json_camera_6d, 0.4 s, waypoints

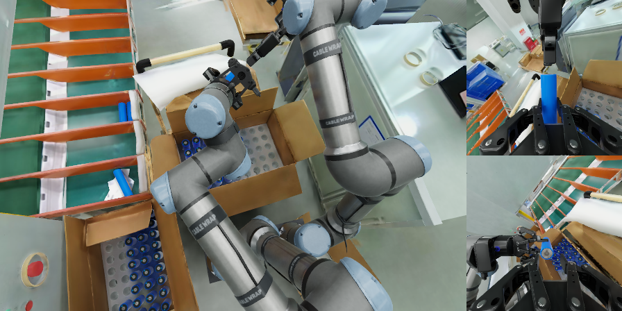R 52 -282 658, -73 57 39, 9 -48 87, 50. L -17 -225 686, 12 -50 86, 68 67 30, 35. Camera 1083, 11 -35 -93
{"right": {"position": [0.052, -0.282, 0.658], "rotation": [-0.679, -0.673, -0.294, 0.093, -0.477, 0.874], "gripper": 0.050}, "left": {"position": [-0.017, -0.225, 0.686], "rotation": [0.726, -0.543, -0.421, 0.676, 0.674, 0.298], "gripper": 0.035}}

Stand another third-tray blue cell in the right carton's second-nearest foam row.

{"right": {"position": [0.018, -0.255, 0.670], "rotation": [-0.676, -0.674, -0.300, 0.091, -0.479, 0.873], "gripper": 0.050}, "left": {"position": [-0.016, -0.225, 0.686], "rotation": [0.726, -0.543, -0.422, 0.677, 0.671, 0.301], "gripper": 0.000}}
